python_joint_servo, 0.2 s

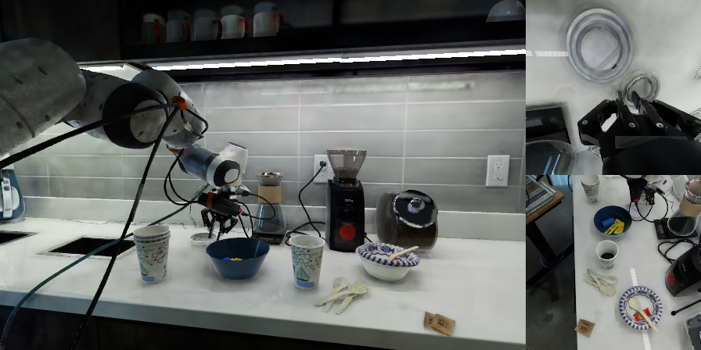R joints 22 53 19 -72 3 125 -17, 592 492 25, -14 29 -95, -74 60 29, 28. Camera 253 -405 347, 51 85 -10, 86 -52 0
arm.servo_j([0.380, 0.919, 0.332, -1.254, 0.053, 2.189, -0.298])
arm.gripper.move(0.028)

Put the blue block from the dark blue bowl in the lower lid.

arm.servo_j([0.379, 0.911, 0.330, -1.260, 0.050, 2.187, -0.297])
